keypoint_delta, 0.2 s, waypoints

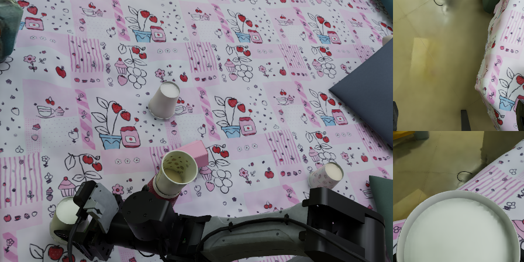R 15 743 276, -83 49 26, 30 1 95, 61. L -169 525 122, -25 89 39, 83 0 56, 98. Camera 846, 27 79 55, 94 -33 0

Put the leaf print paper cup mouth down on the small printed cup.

R500490500497494505494494497 L500500500500500500500500500
